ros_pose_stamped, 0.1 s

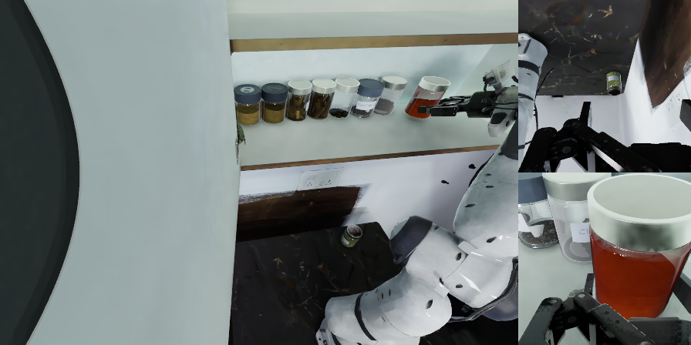R 538 -567 752, 76 50 -42, 55 -84 0, 78. L 285 148 476, 10 -64 -76, 99 15 1, 88. Camera -86 32 1091, 69 -3 -72, -4 -100 0
right_pose: {position: {x: 0.5382, y: -0.5668, z: 0.7515}, orientation: {x: -0.808, y: -0.241, z: -0.514, w: 0.155}}
right_gripper: {position: 0.0783}
left_pose: {position: {x: 0.2848, y: 0.1478, z: 0.4758}, orientation: {x: 0.614, y: 0.711, z: -0.221, w: 0.263}}
left_gripper: {position: 0.0878}

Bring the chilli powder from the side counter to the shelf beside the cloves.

right_pose: {position: {x: 0.5516, y: -0.5690, z: 0.7527}, orientation: {x: -0.808, y: -0.240, z: -0.515, w: 0.155}}
right_gripper: {position: 0.0549}
left_pose: {position: {x: 0.2848, y: 0.1477, z: 0.4758}, orientation: {x: 0.614, y: 0.711, z: -0.221, w: 0.263}}
